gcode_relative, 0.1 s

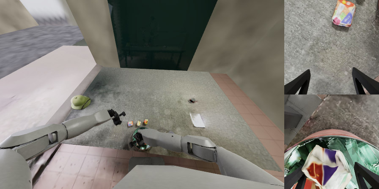R 307 101 77, -7 12 -99, 81 59 1, 75. L 483 323 162, 6 -12 -99, -86 -52 1, 66. Base. Camera 158 60 1028, 63 1 -77, 1 -100 0

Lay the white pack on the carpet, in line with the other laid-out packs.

T1 G91 G1 X0.0 Y0.0 Z0.0 A0.0 B0.0 C0.0 S33.7
T2 G91 G1 X0.0 Y0.0 Z0.0 A0.0 B0.0 C0.0 S67.1
